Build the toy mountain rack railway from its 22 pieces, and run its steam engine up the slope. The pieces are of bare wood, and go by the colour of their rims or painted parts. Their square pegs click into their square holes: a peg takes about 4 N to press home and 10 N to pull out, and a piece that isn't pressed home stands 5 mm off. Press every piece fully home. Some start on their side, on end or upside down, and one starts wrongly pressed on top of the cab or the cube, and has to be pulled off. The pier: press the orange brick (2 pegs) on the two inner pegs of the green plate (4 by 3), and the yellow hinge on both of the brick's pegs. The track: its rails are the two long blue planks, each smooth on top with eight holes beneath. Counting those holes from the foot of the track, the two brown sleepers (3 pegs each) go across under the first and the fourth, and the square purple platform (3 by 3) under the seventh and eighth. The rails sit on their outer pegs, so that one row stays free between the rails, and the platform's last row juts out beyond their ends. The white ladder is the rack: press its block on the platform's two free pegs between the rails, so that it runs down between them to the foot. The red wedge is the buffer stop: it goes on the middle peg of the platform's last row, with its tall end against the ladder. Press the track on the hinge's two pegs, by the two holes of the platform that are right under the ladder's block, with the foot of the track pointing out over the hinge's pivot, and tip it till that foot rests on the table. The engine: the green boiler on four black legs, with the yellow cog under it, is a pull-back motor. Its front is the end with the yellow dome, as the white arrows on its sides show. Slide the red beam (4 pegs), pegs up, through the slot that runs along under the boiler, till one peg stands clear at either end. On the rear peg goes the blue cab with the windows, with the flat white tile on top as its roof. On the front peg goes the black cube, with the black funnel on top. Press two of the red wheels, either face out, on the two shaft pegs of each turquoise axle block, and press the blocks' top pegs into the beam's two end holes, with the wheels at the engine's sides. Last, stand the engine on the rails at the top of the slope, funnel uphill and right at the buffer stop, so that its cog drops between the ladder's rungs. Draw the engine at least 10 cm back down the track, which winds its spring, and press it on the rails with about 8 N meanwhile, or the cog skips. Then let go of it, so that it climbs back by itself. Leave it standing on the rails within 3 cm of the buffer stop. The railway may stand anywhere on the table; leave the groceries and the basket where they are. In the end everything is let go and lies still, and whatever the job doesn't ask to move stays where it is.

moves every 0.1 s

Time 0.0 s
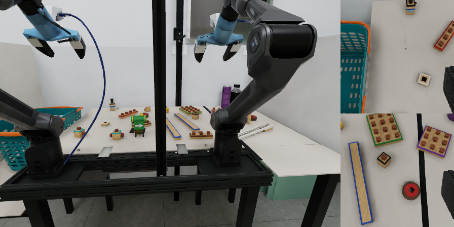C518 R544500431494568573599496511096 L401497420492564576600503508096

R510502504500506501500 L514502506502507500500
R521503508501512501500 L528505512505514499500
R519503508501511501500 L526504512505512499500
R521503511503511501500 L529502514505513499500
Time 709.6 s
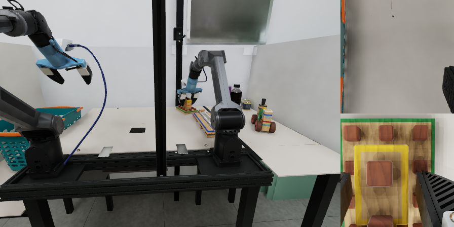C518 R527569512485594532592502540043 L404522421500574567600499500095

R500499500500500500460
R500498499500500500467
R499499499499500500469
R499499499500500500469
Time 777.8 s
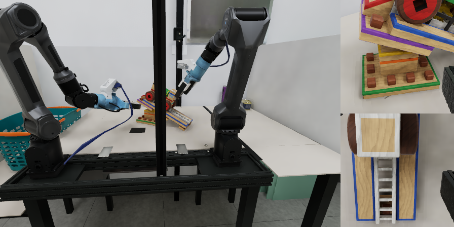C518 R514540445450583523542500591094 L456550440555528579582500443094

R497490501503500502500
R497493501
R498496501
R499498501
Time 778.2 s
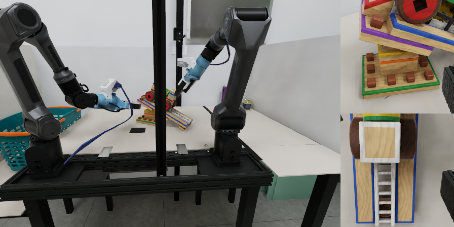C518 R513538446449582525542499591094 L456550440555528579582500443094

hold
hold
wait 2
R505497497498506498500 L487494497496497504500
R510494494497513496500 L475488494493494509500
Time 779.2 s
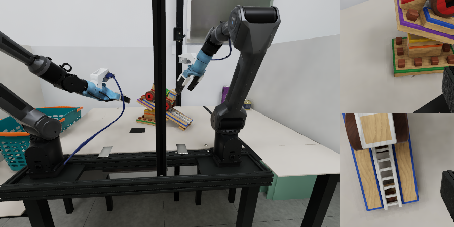C518 R517534442458585531559500580094 L442543436541543580588504452094

R516494495500516497500 L462485488489489505500
R516494495501516497500 L463485488490490504500
R518493494502517498500 L463485487488490503500
R519494493502518498500 L464484486486490503500
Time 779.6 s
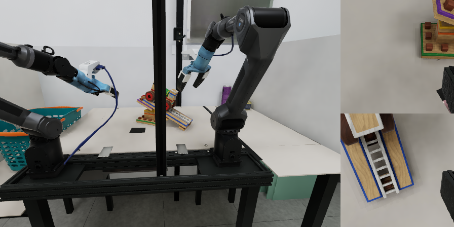C518 R522530440466586539573497569094 L429537433528554579593504465094

R517497495501515499500 L475487487488493502500
R518497494502516500500 L475488487486491502500
R520495493503518500500 L472487487484490502500
R522493492505521501500 L470486487481489502500
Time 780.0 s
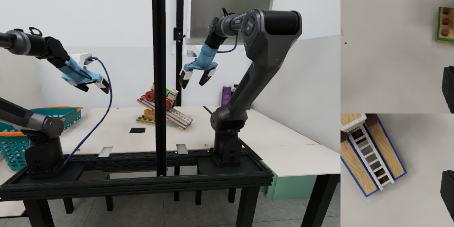C518 R526527437473584547584496554094 L420531429518566573597501474094

R523492492506522502500 L471487487480489502500
R522493493506522503500 L475489486483490500500
R519494496506520504500 L477492487487490500500
R515496499505515503500 L483494490491492500500
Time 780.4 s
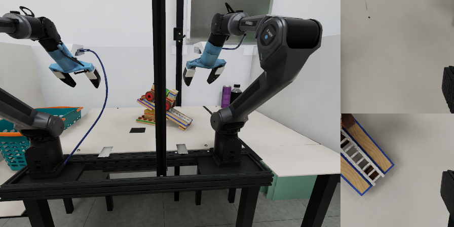C518 R532524433482580557594498533094 L412526425509577564599499487094

R511497501505511503500 L486495492496493499500
R508498502504508502500 L487495494500493500500
R506499502504507502500 L488495495502494500500
R506500502503506501500 L491495496502495500500
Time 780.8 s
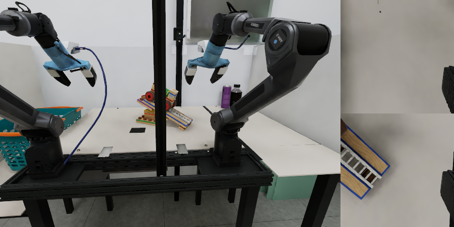C518 R534523432485578561597500525094 L408525424505577563600499493094

R506500503503505501500 L491495496502496500500
R505500503503505501500 L493496496502496500500
R505500503503504501500 L493496496502496500500
R505500503503505501500 L494497495502496500500
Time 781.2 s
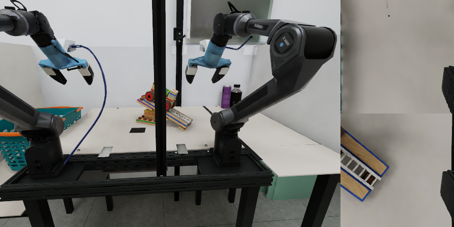C518 R535522431485577563598502520094 L405523423502575566600500497094

R504500504503503500500 L495499496501497500500
R503500505502502499500 L497501498
R503501505 L498502499
R502501505 L499502499
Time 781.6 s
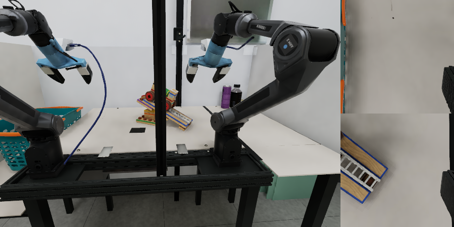C518 R536521431486575564598503518094 L404522422500574567600500499094

R502502505 L500502499
R502502504 L500502498
R501502503 L501502499
R500501501 L501502499
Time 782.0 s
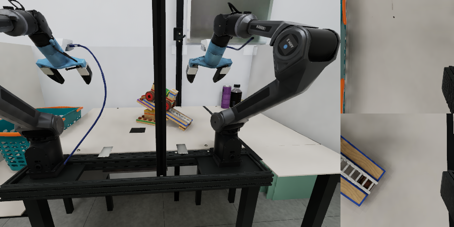C518 R536521432487575565598501518094 L404522422500574567600500500094

hold
hold
hold
hold
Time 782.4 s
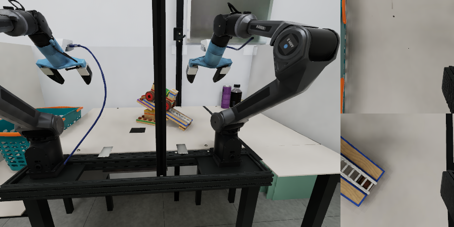C518 R536521432487575565598501518094 L404522422500575567600500500094

hold
hold
hold
hold
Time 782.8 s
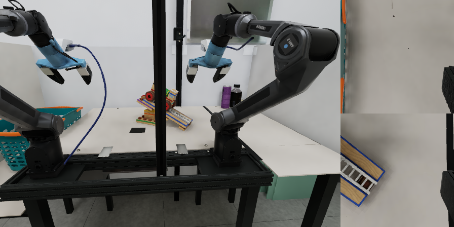C518 R536521432487575565598501518094 L404522422500575567600500500094

hold
hold
hold
hold
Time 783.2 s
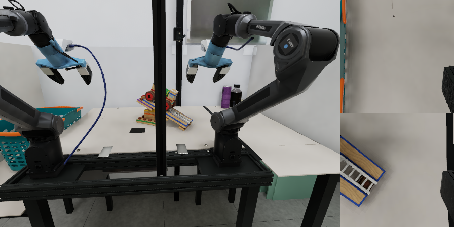C518 R536521432487575565598501518094 L404522422500575567600500500094

hold
hold
hold
hold
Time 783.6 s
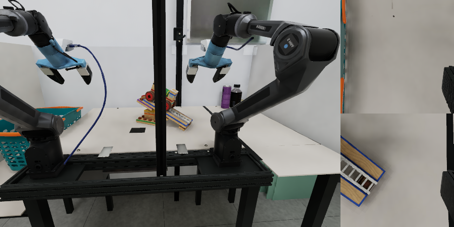C518 R536521432487575565598501518094 L404522422500575567600500500094

done
